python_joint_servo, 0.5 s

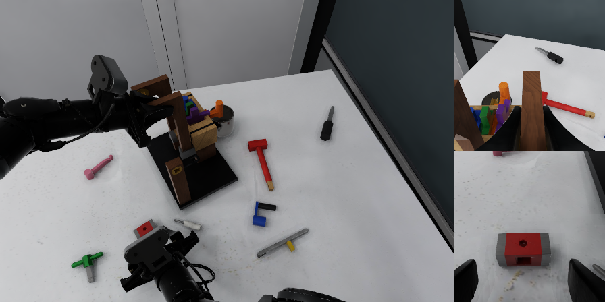R joints 67 122 -54 52 -43 -17, 298 78 38, 77 39 -50, 45 -89 0, 65. L joints -13 118 -97 -79 52 88, 479 4 255, 35 -87 -34, -93 -37 -1, 14. Camera 81 -54 646, 57 -9 -81, -16 -99 0
right.servo_j([1.164, 2.124, -0.940, 0.906, -0.744, -0.304])
right.gripper.move(0.065)
left.servo_j([-0.234, 2.066, -1.692, -1.371, 0.903, 1.529])
left.gripper.move(0.014)

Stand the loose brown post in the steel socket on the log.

right.gripper.move(0.066)
left.servo_j([-0.233, 2.087, -1.691, -1.381, 0.908, 1.553])
left.gripper.move(0.000)
